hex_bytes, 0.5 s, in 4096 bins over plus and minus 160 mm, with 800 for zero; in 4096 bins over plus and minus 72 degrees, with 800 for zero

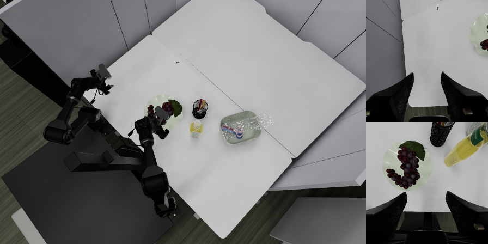R -100 1202 338, 23 94 24, 75 -2 -66, 85. L -386 1200 592, 29 83 48, 55 26 -79, 59. Camera 1392, 1 96 29, 100 -1 0

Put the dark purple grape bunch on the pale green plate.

7FC80A80B80080080022A800800800800800800671
